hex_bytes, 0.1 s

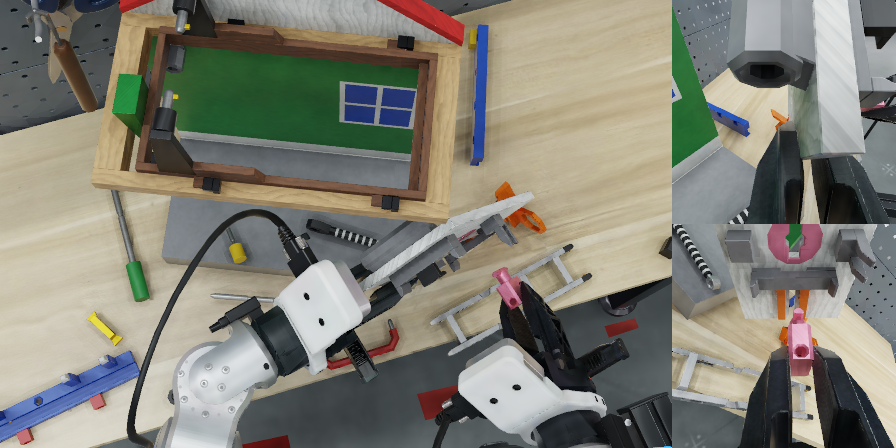R 143 704 130, -20 36 91, 69 -61 39, 12. L 58 680 154, 84 13 53, 53 5 -85, 7. Camera 791, 0 96 26, 100 0 0

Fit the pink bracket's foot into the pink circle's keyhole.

800800800800800800FFF800800800800800800FFF
